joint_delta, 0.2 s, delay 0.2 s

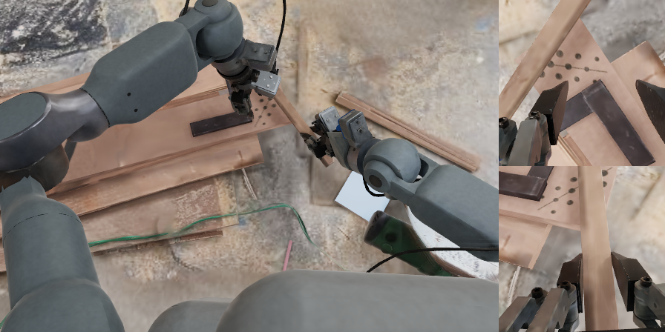R joints -34 47 -38 96 60 -30 14, 462 -56 154, 46 42 -78, 61 -79 -7, 26. L joints 2 -61 50 -70 1 22 69, 504 66 200, -7 -25 -97, -97 26 0, 58. Camera 101 59 1191, 25 1 -97, 5 -100 0

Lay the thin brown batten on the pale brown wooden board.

R610477412434398533274474 L488502520499482500489500
